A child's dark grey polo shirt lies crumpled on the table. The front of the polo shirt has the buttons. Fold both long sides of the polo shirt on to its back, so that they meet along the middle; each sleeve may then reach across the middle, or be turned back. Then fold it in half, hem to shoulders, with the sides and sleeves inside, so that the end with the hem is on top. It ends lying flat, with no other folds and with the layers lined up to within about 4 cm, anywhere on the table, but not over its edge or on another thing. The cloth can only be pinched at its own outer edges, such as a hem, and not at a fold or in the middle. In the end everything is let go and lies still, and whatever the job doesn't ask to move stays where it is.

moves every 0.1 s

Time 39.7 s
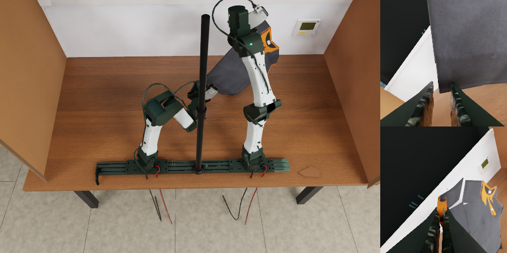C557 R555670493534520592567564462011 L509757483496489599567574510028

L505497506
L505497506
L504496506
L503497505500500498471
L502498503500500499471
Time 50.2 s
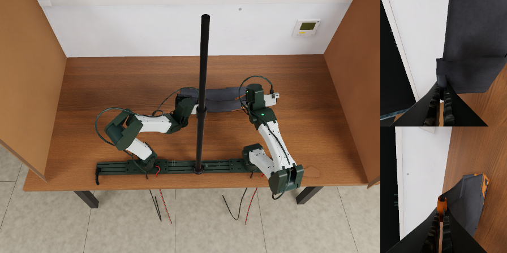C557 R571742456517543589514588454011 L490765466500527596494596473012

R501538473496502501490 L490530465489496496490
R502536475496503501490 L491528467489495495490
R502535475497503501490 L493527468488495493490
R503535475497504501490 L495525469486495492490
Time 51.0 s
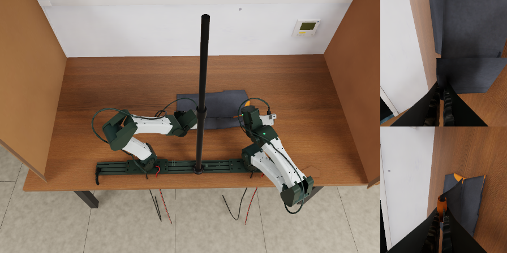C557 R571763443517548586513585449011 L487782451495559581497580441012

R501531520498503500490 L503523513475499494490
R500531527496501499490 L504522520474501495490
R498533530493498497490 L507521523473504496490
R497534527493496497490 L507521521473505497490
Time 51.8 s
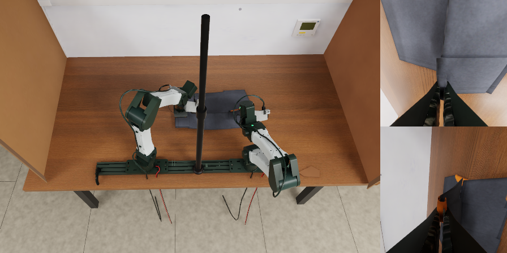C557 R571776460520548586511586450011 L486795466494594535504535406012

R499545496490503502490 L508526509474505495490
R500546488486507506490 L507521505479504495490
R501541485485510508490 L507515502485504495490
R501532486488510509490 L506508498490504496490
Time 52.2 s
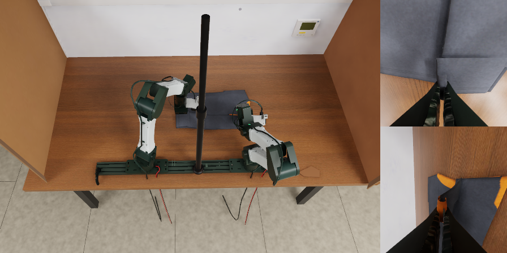C557 R571789458522560577505578437011 L487801470496599515504515401012

R501525488489509509490 L505505497493504497490
R500521490489508510490 L503505497495503498490
R498518493490506510490 L501505497497502499490
R497510497493505509490 L500504496497502499490
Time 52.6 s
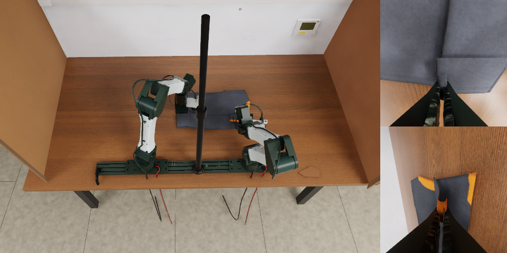C557 R572797453523572566496568427011 L488802470498599511503511401012

R496506500494504509490 L499504496498502499490
R496505501494504509490 L500504497
R496506502493504509490 L499504496
R496507501492503510490 L499504495
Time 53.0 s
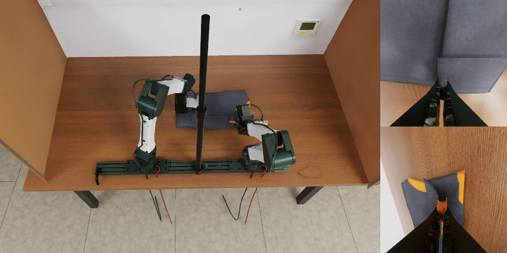C557 R572800452520579559489561422011 L488802470499599511502511401012

R497506501493503509490 L499503496
R496503502496502507490 L498503496
R495501503498501505490 L498503497
R496499503499501504518 L498503497498500501517
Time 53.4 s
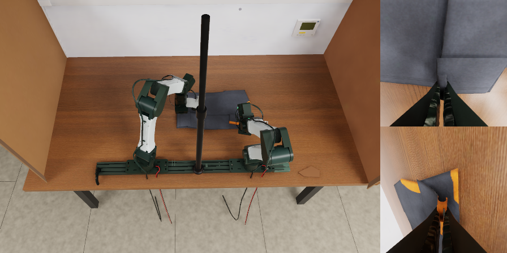C557 R572802451516582554485557419013 L488802470500599510502510401013

R498498503500501503518 L498503497498500501517
R498498504500501502513 L499502498499500501513
R499498504
R499498503
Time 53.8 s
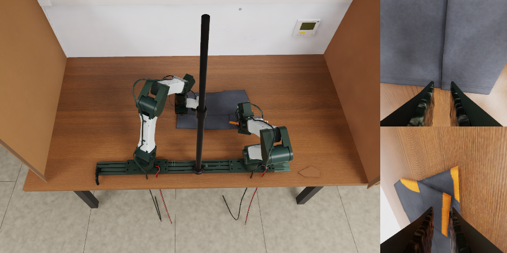C557 R571801452515583554484556419028 L488803469499600509502509400027

hold
hold
hold
hold
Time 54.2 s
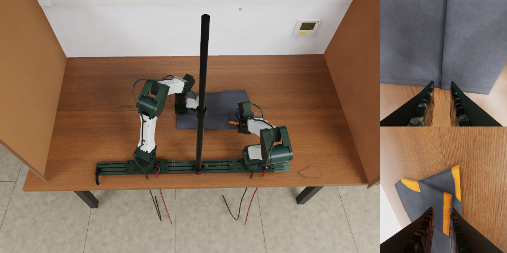C557 R571801452515583554483556419028 L487803469499600509502509400027

hold
R500484500 L500484500
R500468500 L500467500
R493462515500499501500 L494456504503496499500
R486466528498498502500 L489449511508492496500
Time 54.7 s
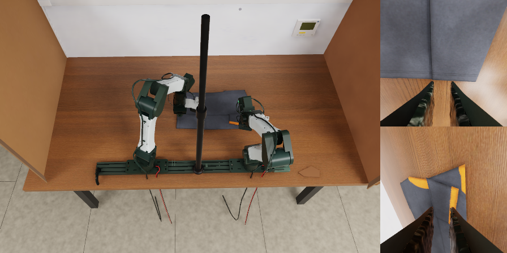C557 R571792454515584551483553417028 L484798465495600501502501400027

R481477531493496502500 L481447509509489496500
R485489519494496502500 L486458510509491496500
R481492521494495502500 L484465508509490497500
R478493525491495502500 L477468504507488498500
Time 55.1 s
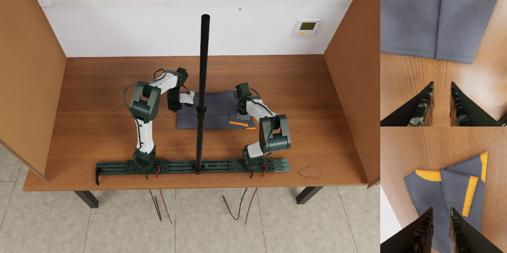C557 R567788462513589543484545412028 L478789464496600504512504401027

R473493534488494502500 L469467501506485498500
R478495526492495502500 L476472502507488498500
R477496526493495503500 L474476499506488499500
R476498526491494503500 L470479495504487500500
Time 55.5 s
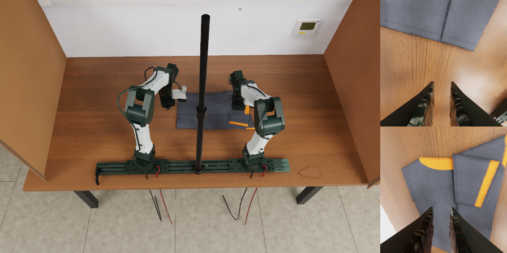C557 R561786472510594533487534407028 L469782464497600506524506403027

R471498534489494503500 L462478492503484500500
R476500525492494502500 L471482494504488500500
R476502526493494502500 L471483493504488500500
R475503526491494502500 L467484491503486500500
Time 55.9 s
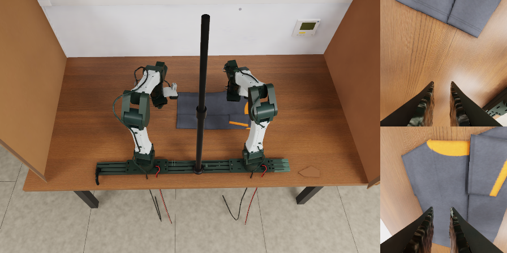C557 R554785482507597523489523403028 L458777461496600505537506407027

R472504533490494503500 L460482489503484500500
R476505524492494502500 L469484492504487500500
R476506523493494502500 L470486491504488501500
R475506524492493502500 L466487490503487501500
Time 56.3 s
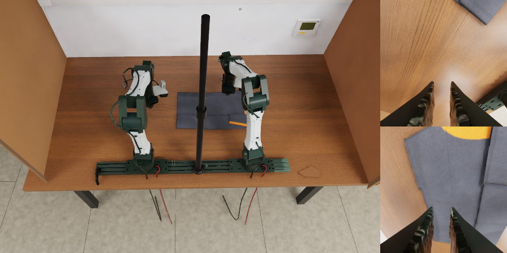C557 R548785492505599513491513401028 L447774459495600505551507414027

R473508529492492502500 L461486488502485501500
R478510522493493502500 L470487491503489501500
R480510518494493502500 L475489494503491501500
R482509514495494501500 L478489496504493502500
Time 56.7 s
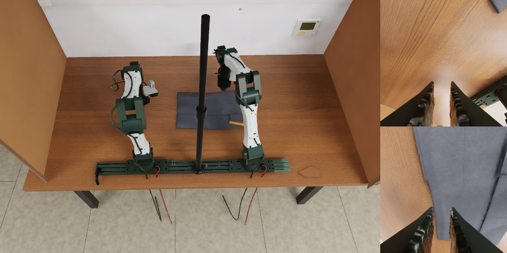C557 R543787501503600506494506400028 L437772455495600503563506423027

R482510514496494501500 L478489496504493502500
R483511510495494501500 L481489497504494502500
R485510507496495501500 L484489497504496502500
R487509506497495501500 L487489499504497502500
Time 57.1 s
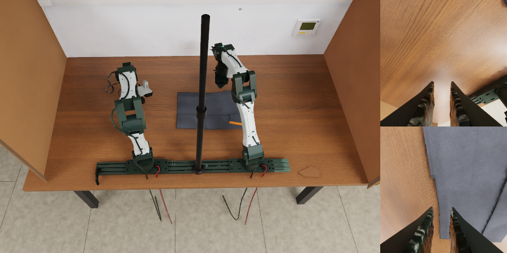C557 R540788505501600502496503400028 L432772454495600502569505427027

R488508504497495500500 L488489499504497502500
R488509503496495500500 L489488500505497502500
R488510503496495500500 L489488500505497502500
R488511504497495501500 L489487501505497502500
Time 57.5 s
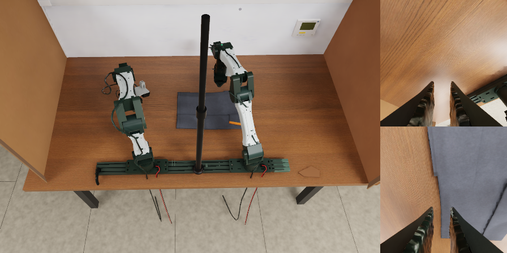C557 R539788508501600500497500400028 L429772452495600502571505430027

R489510502497496501500 L491488501505498502500
R491508498498496500500 L494488503505499502500
R492507497498496500500 L496488504505500503500
R493507496498496500500 L496488504505500503500
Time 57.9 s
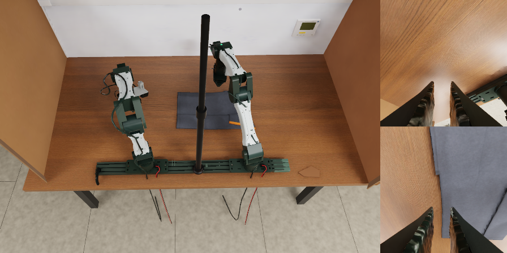C557 R538789508501600500497500400028 L428772452495600501572505431027

R492507497498496500500 L496488504505500503500
R493507497498496500500 L497488504505500502500
R494507497498497500500 L497489504505500502500
R496505497 L497491503504500502500
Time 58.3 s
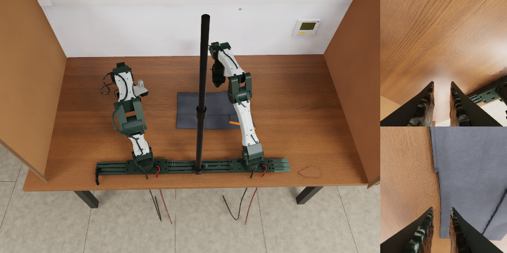C557 R536790508500600499500499400028 L428770453494600505572508431027

R499503498 L498495502
R500502499 L499498501
R501502499
R501502499
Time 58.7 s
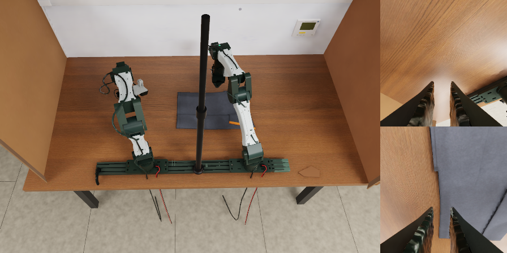C557 R536790508500600498501498400028 L427769453493600506572509431027

hold
hold
R500513501500498499500
R499524502500497499500
R500529501499496499500
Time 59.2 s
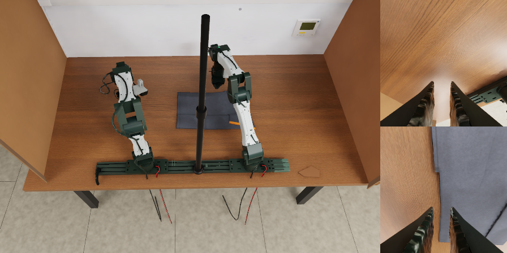C557 R536795508500600498502498400028 L427769453493600506572509431027

R500520499499497499500
R500517499
R500516500
R500516499499498499500
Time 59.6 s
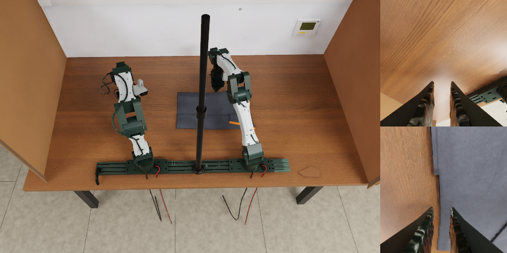C557 R536800509500600498504498400028 L427769453493600506572509431027

R500514499
R500514499
R501514499
R501513499
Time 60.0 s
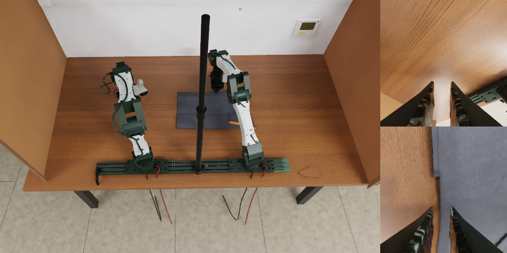C557 R536803509500600498505498400028 L427769453493600506572509431027

R501513498
R501511498
R501508498
R501505498
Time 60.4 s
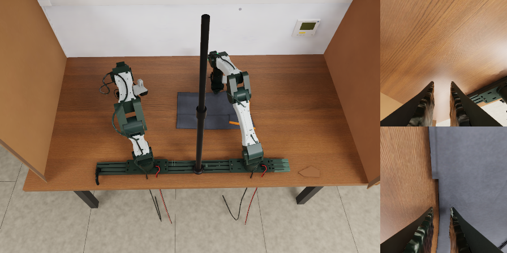C557 R536806509501600498505498400028 L427769453493600506572509431027

R501504499
R501504499
R501504499
R501503499
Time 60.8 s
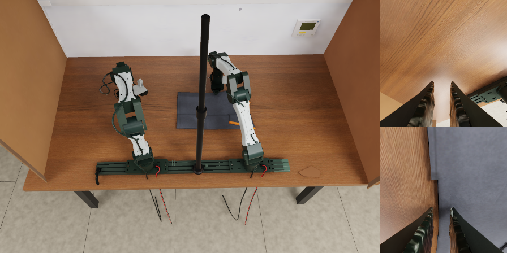C557 R536806508501600497505497400028 L427769453493600506572509431027

R500501499500500500472
R500500500501500500472
R500499500501500500490
R500498500500500500490
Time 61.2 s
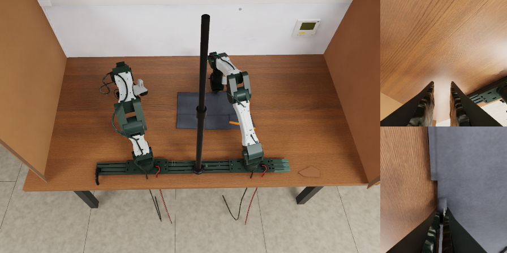C557 R536807509501600498505498400011 L427769453493600506572509431027

R501498499500500499490
R501498500
R500498500
R501498500
R501498500
R501498501
R501498501
R501498500
R501498500
R500498500
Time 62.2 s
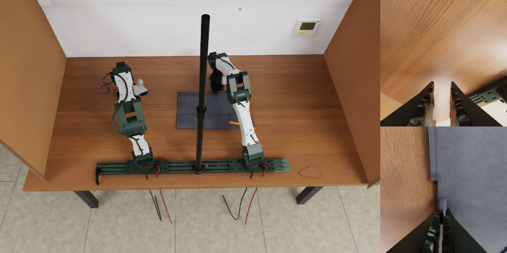C557 R536807509501600498506498400011 L427769453493600506572509431027

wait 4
R500493500509500501490
R500489500517500502490
R501481495521500502490
R502474492522500501490
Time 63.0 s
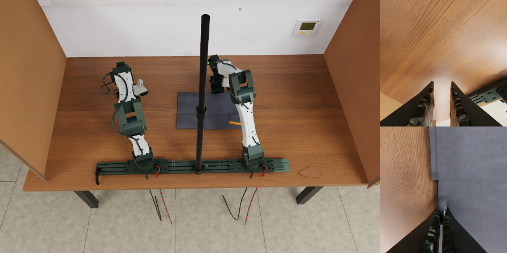C557 R536806508499599516507516402011 L427769453493600506572509431027

R502466492523501501490
R501462492524501502490
R502458488525502502490
R503455484524502502490
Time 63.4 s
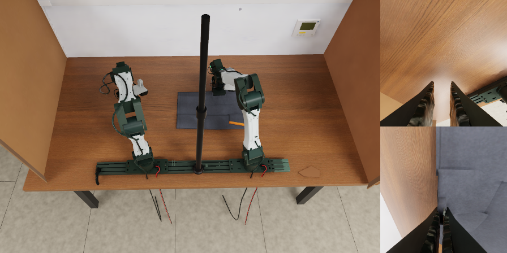C557 R536795503497590543507543410011 L427769453493600506572509431027

R503450478524502502490
R503447474525502502490
R504456469523502501490
R505467467520502501490
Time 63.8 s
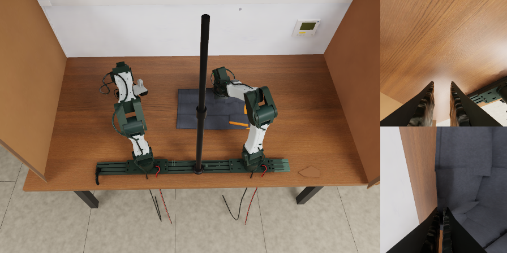C557 R536781493495575566506566425011 L427769453493600506572509431027

R506477468516502501490
R506492468513502501490
R505501468512502501490
R504507472509502501490
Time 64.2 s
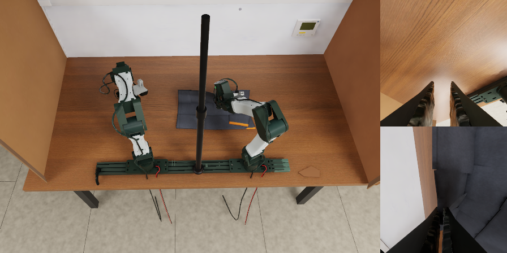C557 R537780480494564576505576436011 L427769453493600506572509431027

R504518480506503500490
R503525487504503501490
R503526490
R502529491
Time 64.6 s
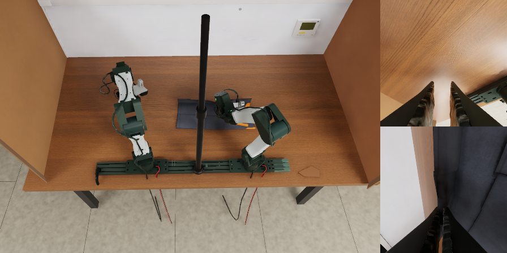C557 R538787474494560580504580440011 L427769453493600506572509431027

R501527494
R501526494
R501521496
R500517497
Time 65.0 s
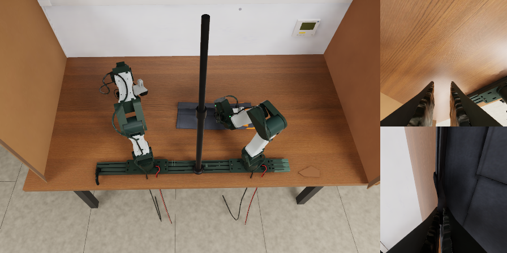C557 R539794472495560580504580440011 L427769453493600506572509431027

R499514498
R499513498
R499512499
R500511499
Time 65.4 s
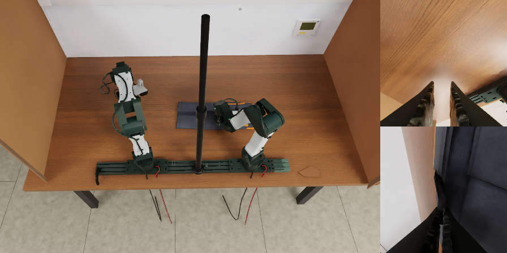C557 R539797471495560580504580440011 L427769453493600506572509431027

R500511499
R499511499
R499509500
R499507501
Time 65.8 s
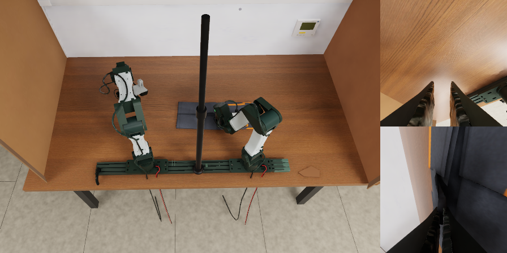C557 R539800470495561579504580440011 L427769453493600506572509431027

R499504502
R499503502500500500518
R499502502500500500518
R499503502500500500513
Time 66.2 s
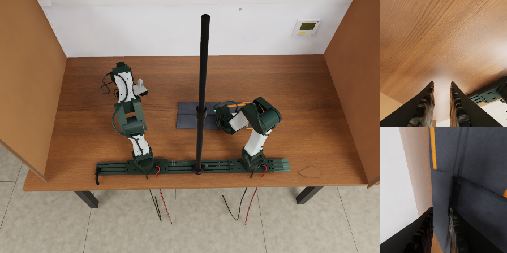C557 R539800470495560580504580440028 L427769453493600506572509431027

R499502502
R498501502
R498499502
R498498502
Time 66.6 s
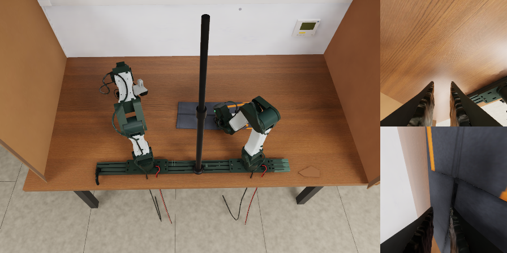C557 R539801470495561579504579439028 L427769453493600506572509431027

R498497502
R498497502
R498498502
R498497502
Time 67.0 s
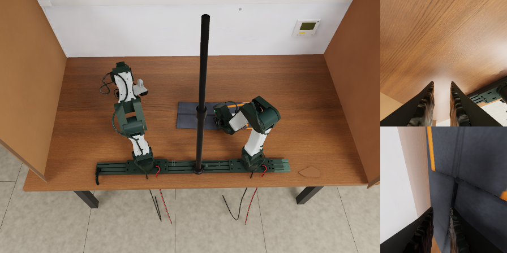C557 R539801470495561579504579439028 L427769453493600506572509431027

R499498502
R499498502
R499498502
R499498502
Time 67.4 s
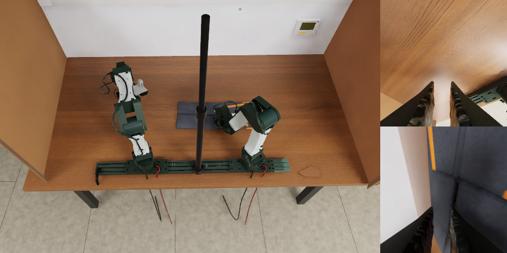C557 R539801470495561579504580440028 L427769453493600506572509431027

R499499501
hold
hold
R501488489
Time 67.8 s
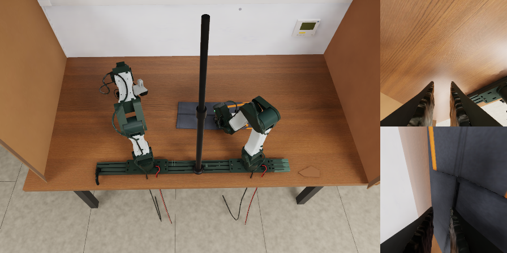C557 R539801469495561579505579439028 L427769453493600506572509431027

R502476478
R495460483500497499500
R490455492499495497500
R482462502497490493500
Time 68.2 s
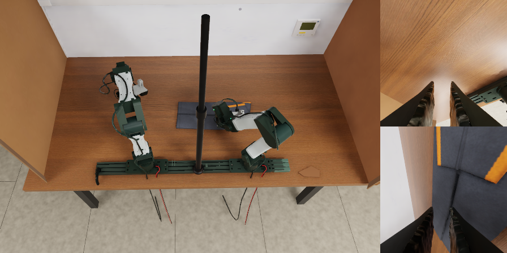C557 R538792464495566575511575434028 L427769453493600506572509431027

R476466507496486492500
R473477506494482489500
R471484504492479488500
R471490503490478486500
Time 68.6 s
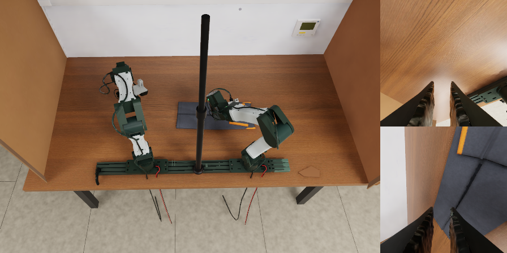C557 R530783466493572569529567432028 L427769453493600506572509431027

R471492503490478486500
R469492503490477487500
R469494503490477488500
R469496502490477488500
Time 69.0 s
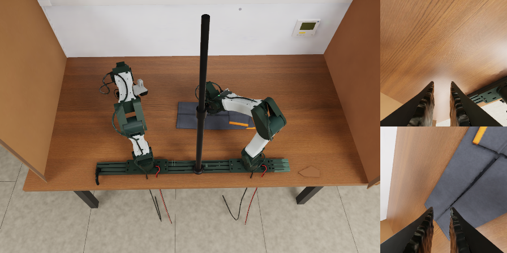C557 R522781468491581558551553433028 L427769453493600506572509431027

R469497502490477488500
R468498502490476488500
R468499503490476489500
R467501503490476490500
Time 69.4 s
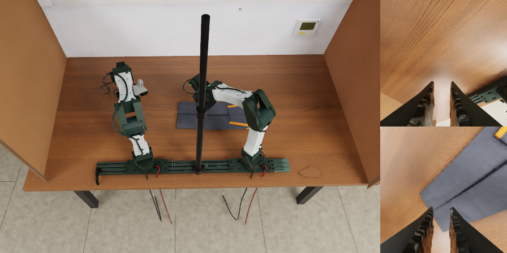C557 R512779470492588546571538440028 L427769453493600506572509431027

R467503502489476491500
R468505502489475491500
R468506502488475492500
R468507501488475493500
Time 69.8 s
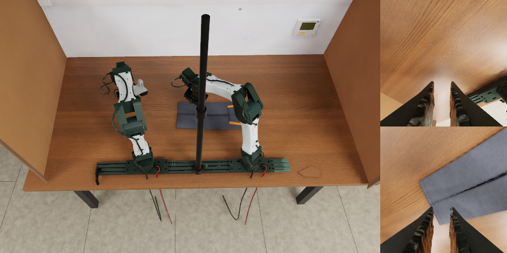C557 R503780471493594533586523454028 L427769453493600506572509431027

R468508501488475493500
R469510500487475494500
R469511501487475495500
R471512500488476496500
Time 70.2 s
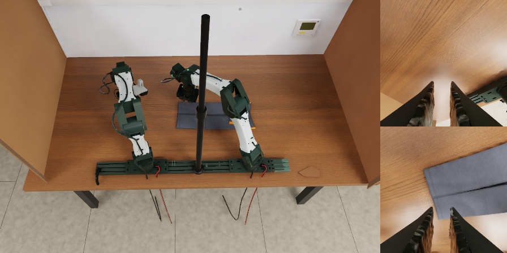C557 R494782473495598518595510472028 L427769453493600506572509431027

R473512499489478497500
R478512498490481497500
R485509497493487499500
R488509497494489500500
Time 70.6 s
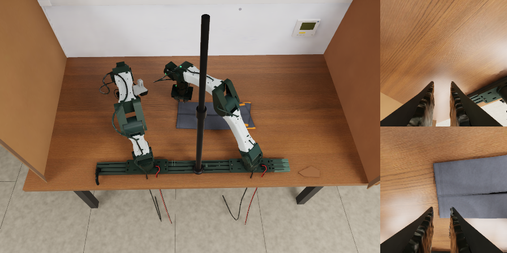C557 R488785474496599510599505486028 L427769453493600506572509431027

R490508496494490499500
R489509497493491499500
R489511496493491499500
R489511496493491499500
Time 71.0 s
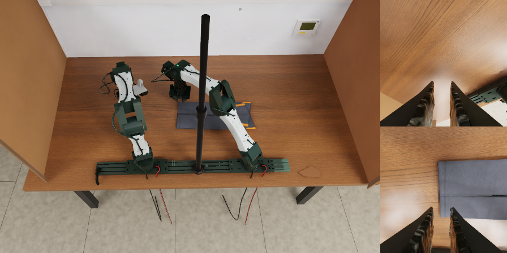C557 R485786475497600506600503493028 L427769453493600506572509431027

R489510496493491499500
R491509496494492500500
R493508496496494500500
R496506495496496500500
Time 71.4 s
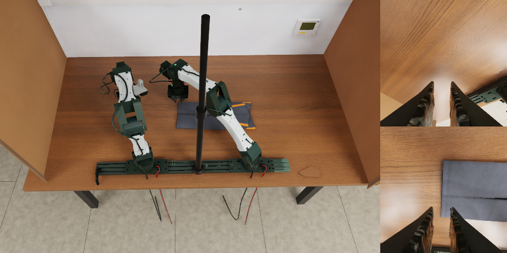C557 R483787475498600503600502499028 L427769453493600506572509431027

R497505495497497500500
R498506495497498500500
R499507494497498500500
R499507495497499500500
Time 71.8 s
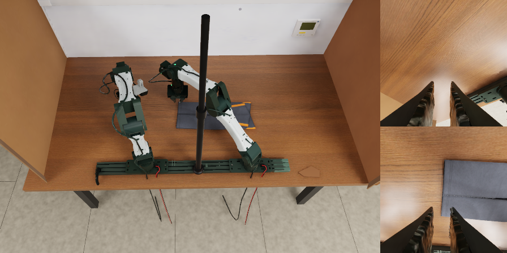C557 R483786475497600502600503500028 L427769453493600506572509431027

R501507495497499499500
R502507496
R502506497
R502504498
